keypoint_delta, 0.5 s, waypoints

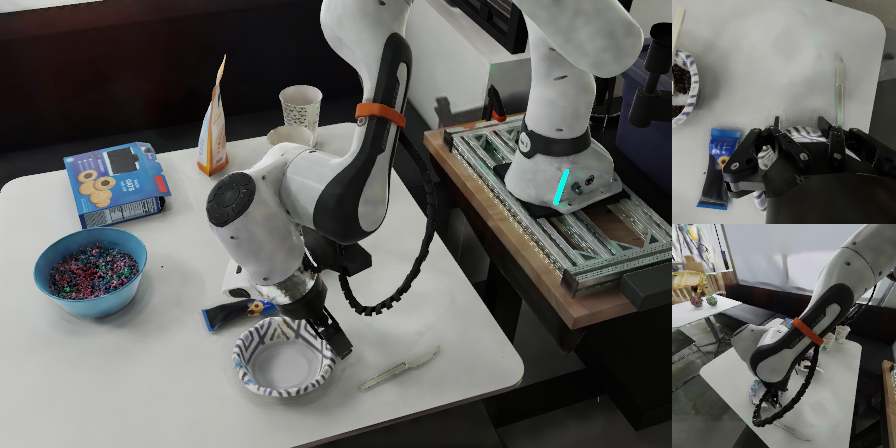R 1 828 727, 35 92 18, 53 -3 -85, 70. Camera 852, 1 64 77, 100 -1 0

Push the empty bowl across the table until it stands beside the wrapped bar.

R483504487499496505497502514
